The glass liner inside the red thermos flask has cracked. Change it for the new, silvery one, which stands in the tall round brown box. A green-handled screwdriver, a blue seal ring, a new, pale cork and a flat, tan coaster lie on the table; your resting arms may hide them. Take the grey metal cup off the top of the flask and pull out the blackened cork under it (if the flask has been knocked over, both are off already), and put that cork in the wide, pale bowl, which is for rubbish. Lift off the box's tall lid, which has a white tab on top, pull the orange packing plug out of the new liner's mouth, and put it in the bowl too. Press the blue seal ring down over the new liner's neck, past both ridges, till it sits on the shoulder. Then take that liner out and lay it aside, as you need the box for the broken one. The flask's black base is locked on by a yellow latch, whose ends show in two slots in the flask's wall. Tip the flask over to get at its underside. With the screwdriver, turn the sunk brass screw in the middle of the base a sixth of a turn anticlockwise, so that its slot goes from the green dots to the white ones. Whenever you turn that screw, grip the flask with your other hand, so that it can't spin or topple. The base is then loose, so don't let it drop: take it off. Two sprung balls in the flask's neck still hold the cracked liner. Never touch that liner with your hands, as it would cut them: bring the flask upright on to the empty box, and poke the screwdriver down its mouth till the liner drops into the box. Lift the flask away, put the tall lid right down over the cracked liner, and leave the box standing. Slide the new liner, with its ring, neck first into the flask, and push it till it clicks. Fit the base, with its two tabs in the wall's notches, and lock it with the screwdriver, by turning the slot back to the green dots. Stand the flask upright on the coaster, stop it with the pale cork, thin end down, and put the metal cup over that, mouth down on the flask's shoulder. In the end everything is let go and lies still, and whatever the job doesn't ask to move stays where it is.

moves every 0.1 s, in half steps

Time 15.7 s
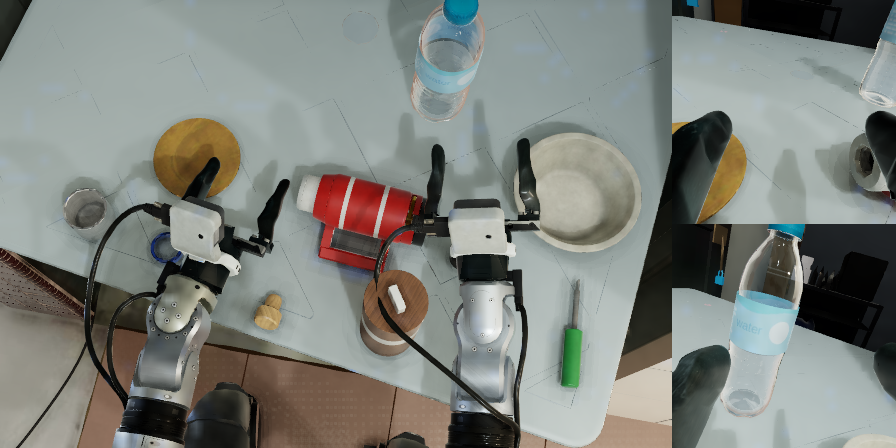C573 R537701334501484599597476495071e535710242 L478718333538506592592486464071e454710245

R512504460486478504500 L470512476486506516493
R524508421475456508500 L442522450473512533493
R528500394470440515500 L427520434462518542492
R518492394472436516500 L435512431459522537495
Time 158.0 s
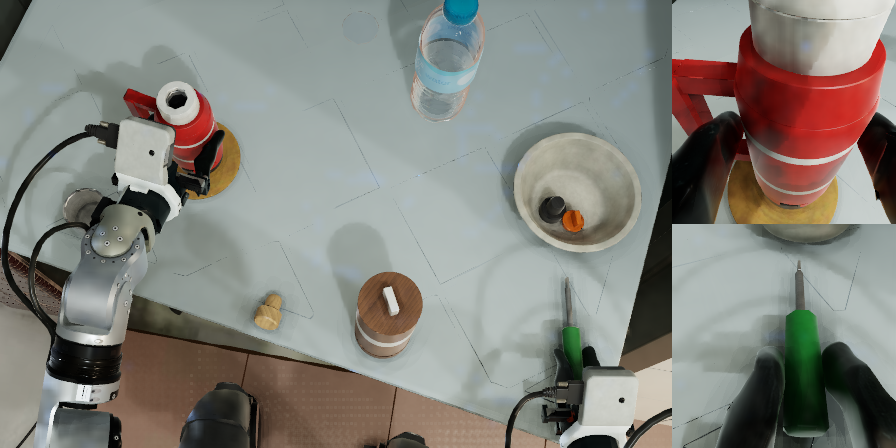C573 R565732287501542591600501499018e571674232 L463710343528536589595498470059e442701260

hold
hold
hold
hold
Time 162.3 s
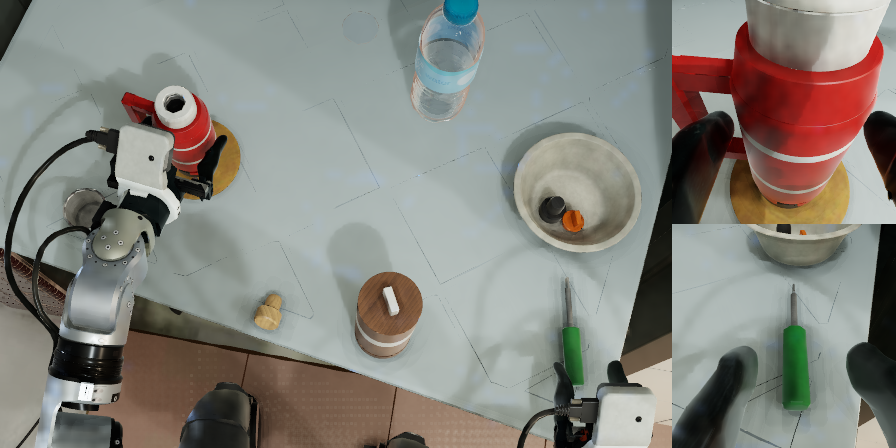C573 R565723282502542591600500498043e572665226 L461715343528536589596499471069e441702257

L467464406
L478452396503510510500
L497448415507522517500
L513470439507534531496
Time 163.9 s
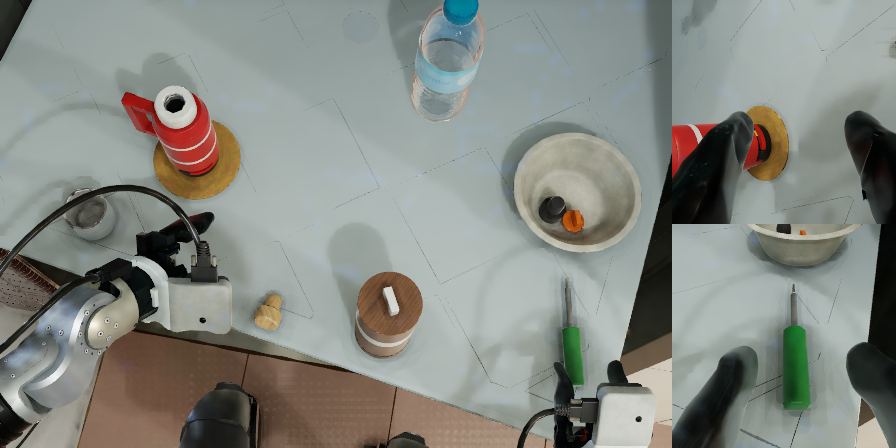C573 R565723282502542591600500498043e572665226 L472712310550568554491566425048e417679253

L514516476510554549500
L511516476509554547500
L510516474507556547500
L511516476507556545500
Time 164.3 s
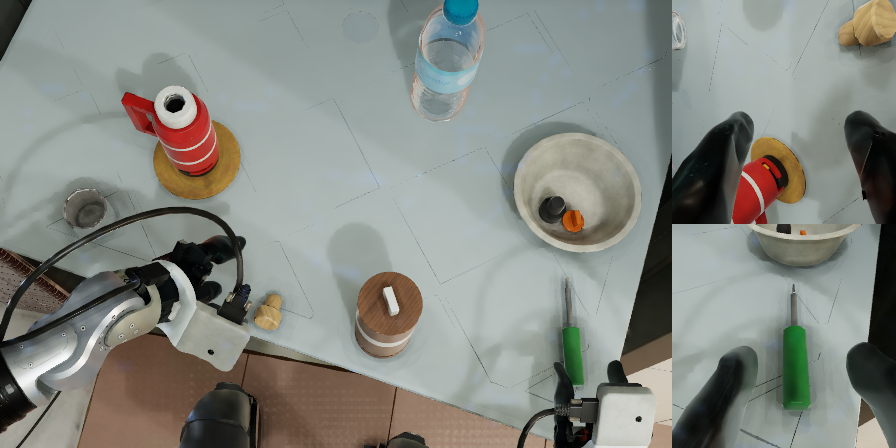C573 R565723282502542591600500498043e572665226 L476714305547579540448561440048e418675258

L509516476507556545500
L509516476507556545500
L511516478507558543500
L509516478507558543500
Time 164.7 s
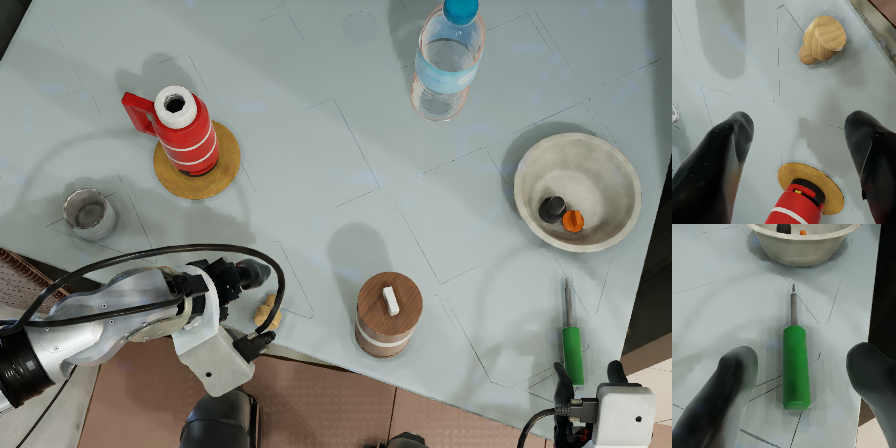C573 R565723282502542591600500498043e572665226 L479716300537589528416545469048e422673264

L507516479507558543500
L509514478506558542500
L509512478504558542500
L507512481504554538500
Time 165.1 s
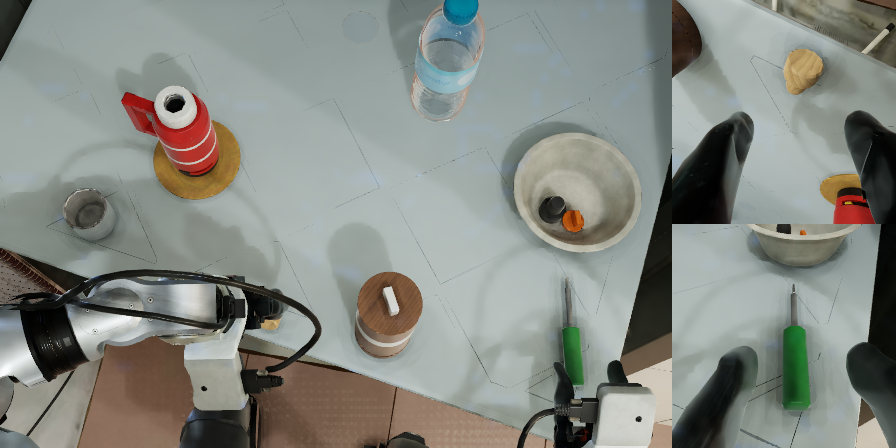C573 R565723282502542591600500498043e572665226 L482718295523595521403522506048e428672271

L506510485503548534500
L501508492502532524500
L501504496502520516500
L498502500501508508500
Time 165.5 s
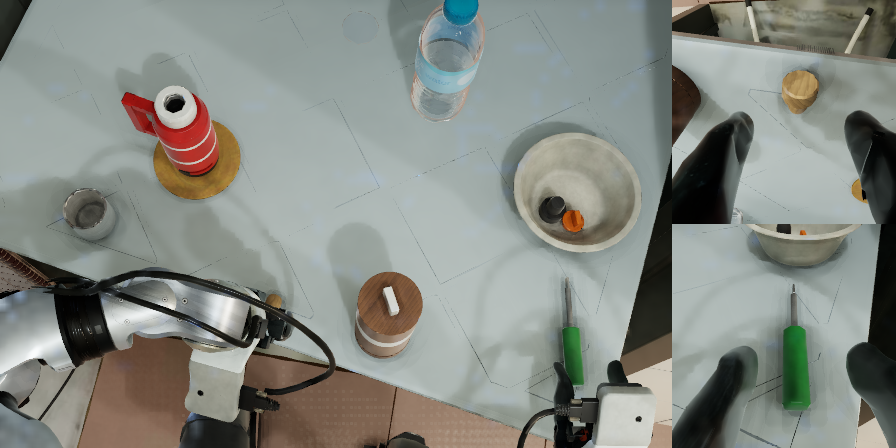C573 R565723282502542591600500498043e572665226 L483720292513598518404508527048e433672275

L501498504e505490505
L501496508
L503496508
L503498506
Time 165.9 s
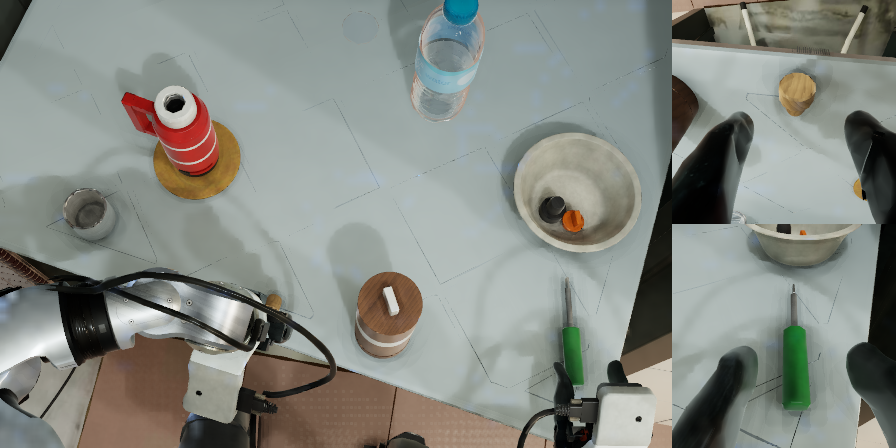C573 R565723282502542591600500498043e572665226 L482720292511598518405506529048e433671275

L503496508499496496500
L503494506
L503496504
hold
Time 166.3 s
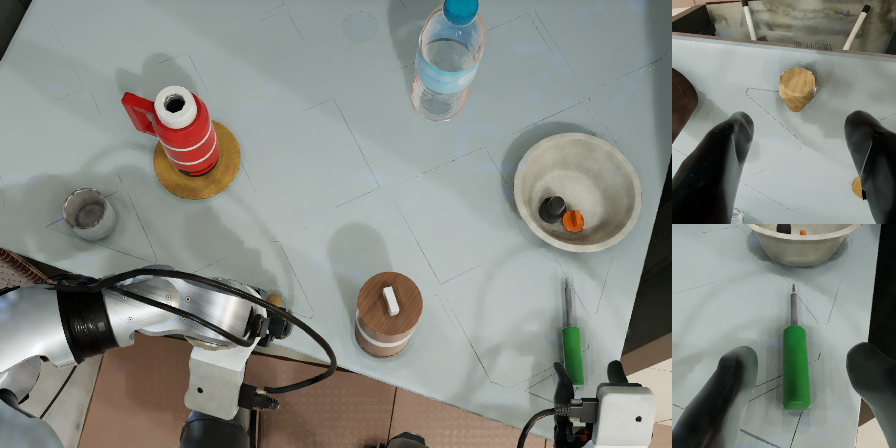C573 R565723282502542591600500498043e572665226 L483720293512598518404507528048e433671275

hold
hold
hold
L503526504500504500500
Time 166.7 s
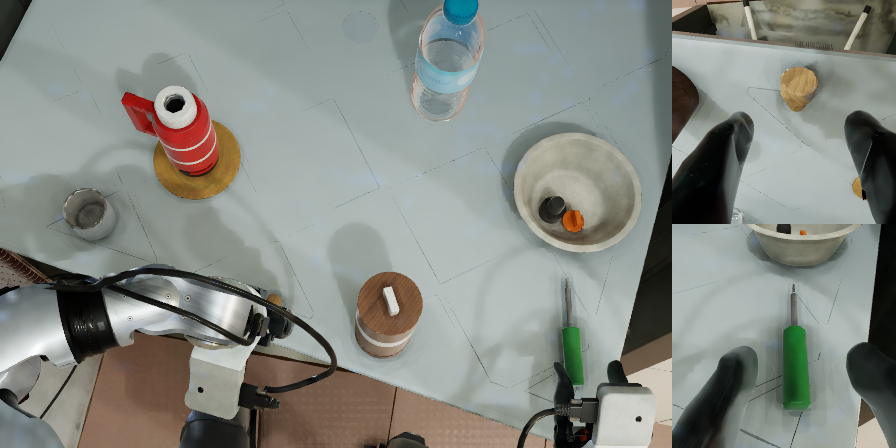C573 R565723282502542591600500498043e572665226 L483720292513598517404508528048e434671275

L503554506500508500500
L502564510503508504500
L500554510505504503500
L499536508
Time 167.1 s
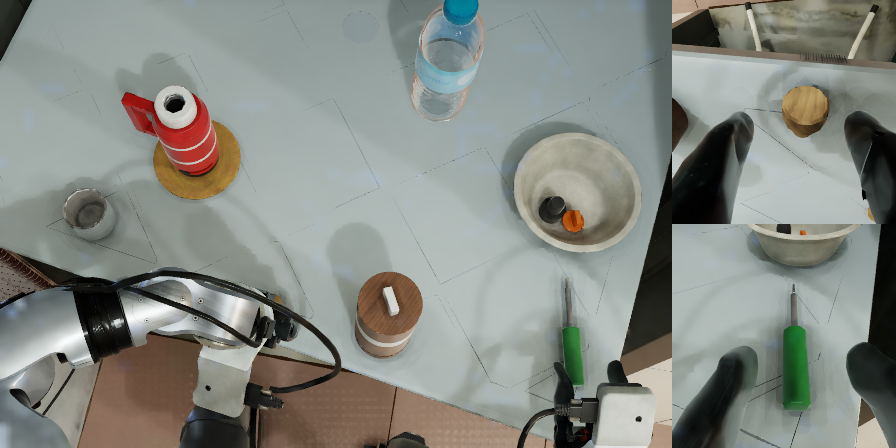C573 R565723282502542591600500498043e572665226 L484729294514598517405508531048e435675275

L499524504
L498514502
L500510498
L498506498
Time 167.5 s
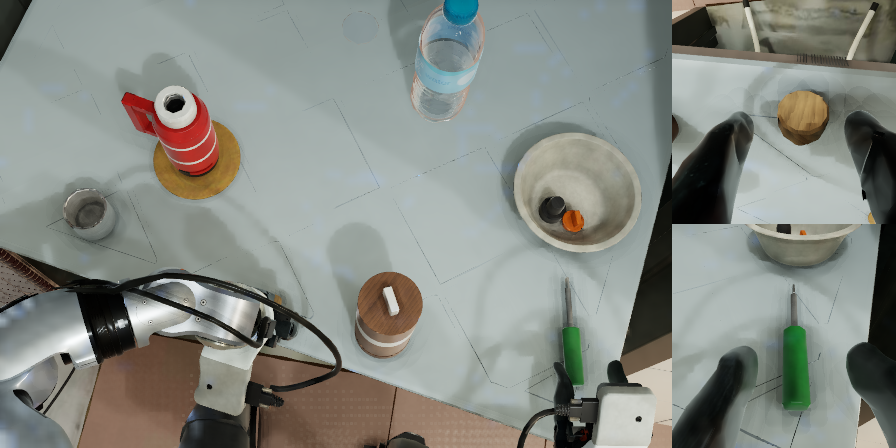C573 R565723282502542591600500498043e572665226 L484731294514597518405508530048e436676275

L500506498
L500506498
L498506498
hold
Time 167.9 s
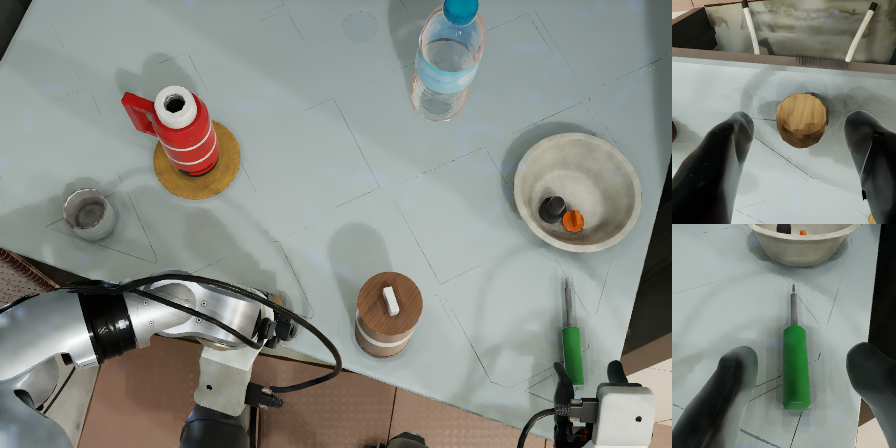C573 R565723282502542591600500498043e572665226 L484731294513597518405507531048e436677275

hold
hold
hold
hold
L502500498500500500466
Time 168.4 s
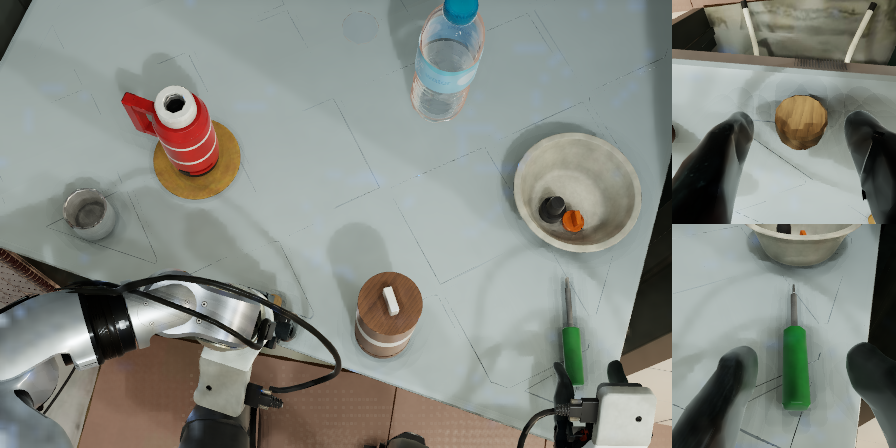C573 R565723282502542591600500498043e572665226 L484731294513597518405507531041e436677275

L502500500500500500466
L500498500500500500479
L500500500498500500488
L500500500500500500488
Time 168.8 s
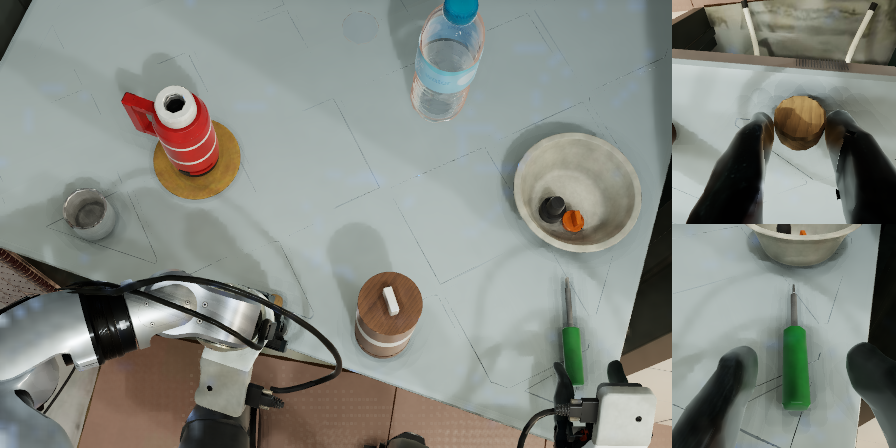C573 R565723282502542591600500498043e572665226 L484731294513597518405507531026e435676275

L500498500500500500488
L495464509495488495490
L492430515490478489490
L490420528482460476490
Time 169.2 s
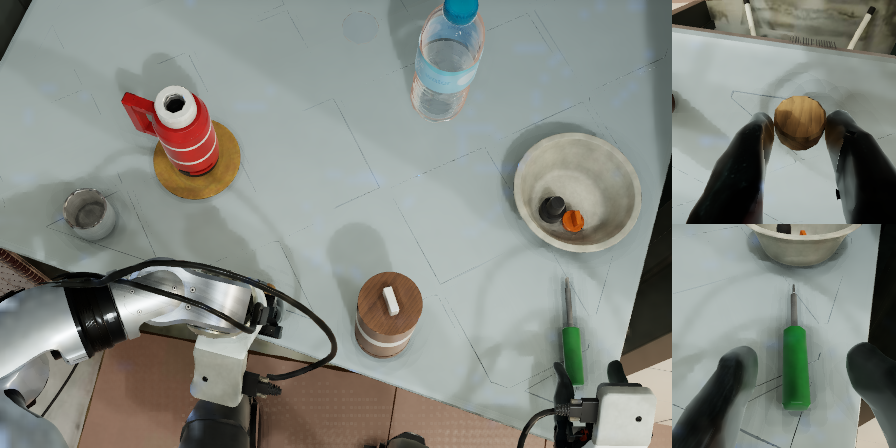C573 R565723282502542591600500498043e572665226 L482725296515597517403511523026e434673275

L491430532477448467490
L486438543474440463490
L487436547476436461490
L487436547476436461490
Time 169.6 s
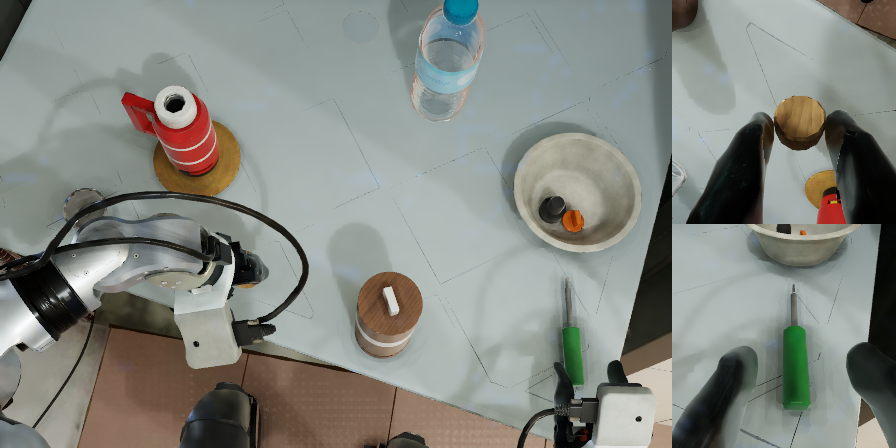C573 R565723282502542591600500498043e572665226 L479715303528595510405529486026e430669273

L487436548476436461490
L485438549476438461490
L484438551476436461490
L482440553474436460490
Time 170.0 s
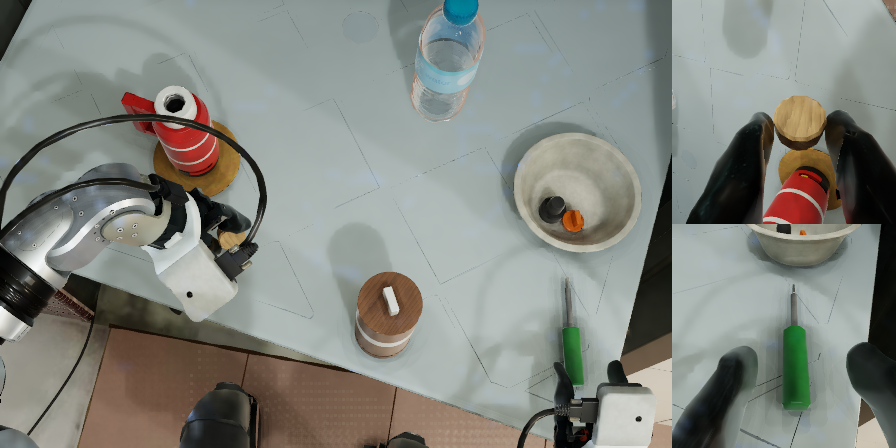C573 R565723282502542591600500498043e572665226 L476705311544589511425543449026e427667271

L480442554474436460490
L478446554474438460490
L478446554474438460490
L476450556473440458490
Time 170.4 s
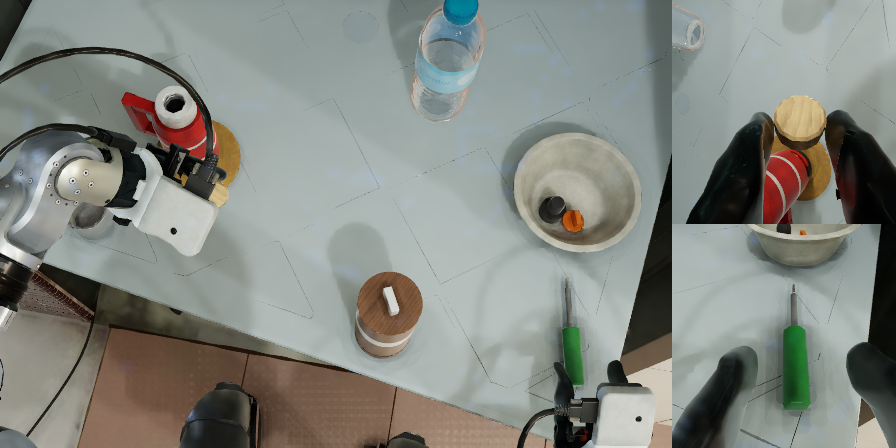C573 R565723282502542591600500498043e572665226 L472698320558580515460544420026e427666271

L476452556473440456490
L479454558475442455490
L479454558475442455490
L477458560475442455490
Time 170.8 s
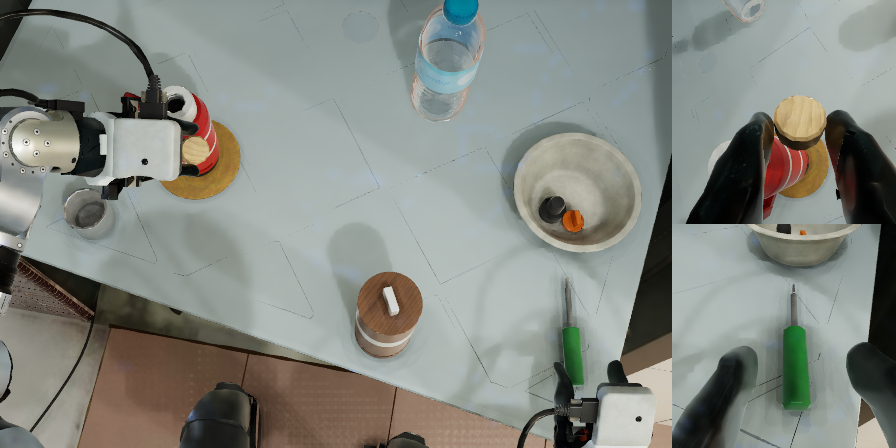C573 R565723282502542591600500498043e572665226 L468692330568568526501534406026e429666273

L475460559475442453490
L475460559475442453490
L473462559475442453490
L476472552478450459490
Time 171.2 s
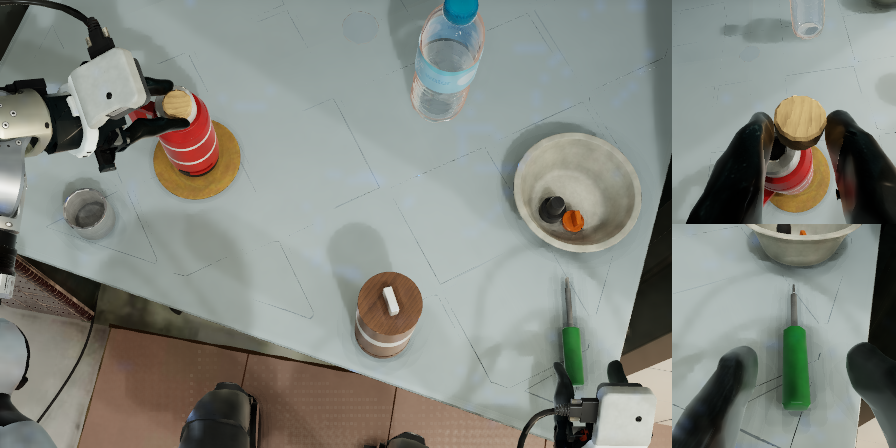C573 R565723282502542591600500498043e572665226 L464688339573555540539514409026e431666275

L478484544480458465490
L486500526489474479490
L492508513496486488490
L497504507501494494490
